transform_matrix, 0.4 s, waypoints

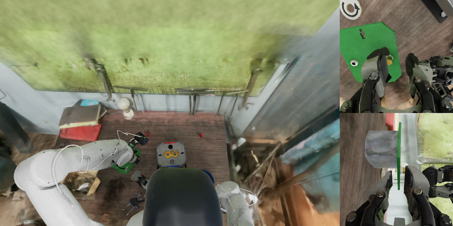R 311 194 79, 59 81 -4, 2 3 100, 19. L 390 184 145, 20 -16 -96, -64 -76 -1, 25. Camera 78 20 1211, 49 -1 -87, 1 -100 2
right matrix: -0.809 0.023 0.587 0.311 0.587 0.034 0.809 0.194 -0.002 0.999 -0.041 0.079; gripper: 0.019
left matrix: 0.736 -0.645 0.205 0.390 -0.624 -0.764 -0.164 0.184 0.262 -0.007 -0.965 0.145; gripper: 0.025

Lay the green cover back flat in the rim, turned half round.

right matrix: -0.808 0.024 0.589 0.313 0.590 0.033 0.807 0.196 0.000 0.999 -0.041 0.078; gripper: 0.018
left matrix: 0.815 -0.529 0.239 0.380 -0.507 -0.849 -0.150 0.221 0.282 0.001 -0.959 0.146; gripper: 0.026
